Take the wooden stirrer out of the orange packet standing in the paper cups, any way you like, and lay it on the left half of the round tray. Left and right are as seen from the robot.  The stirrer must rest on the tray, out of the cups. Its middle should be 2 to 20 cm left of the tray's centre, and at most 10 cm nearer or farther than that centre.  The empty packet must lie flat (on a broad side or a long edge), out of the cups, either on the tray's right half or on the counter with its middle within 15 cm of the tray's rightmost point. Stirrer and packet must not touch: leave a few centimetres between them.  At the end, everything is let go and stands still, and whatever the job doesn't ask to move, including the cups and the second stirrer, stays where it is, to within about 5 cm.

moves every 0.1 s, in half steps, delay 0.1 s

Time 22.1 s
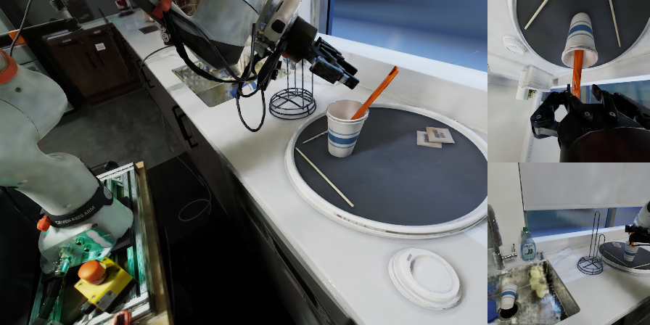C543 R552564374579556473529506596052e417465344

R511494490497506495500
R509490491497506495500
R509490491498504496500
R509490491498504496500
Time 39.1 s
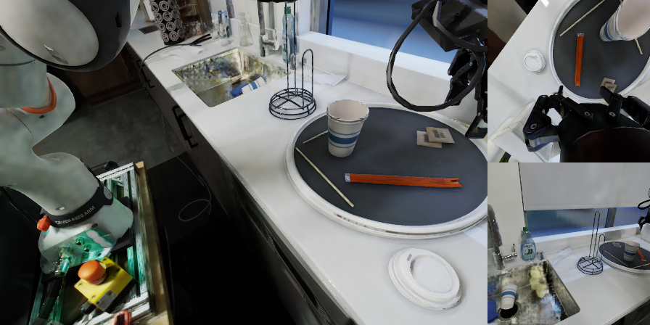C543 R581571335501600499523500597084e460501328

hold
hold
hold
hold
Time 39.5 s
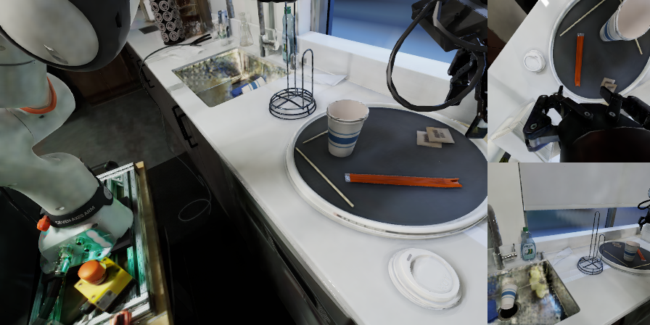C543 R581571335501600499523500597084e460501328

done
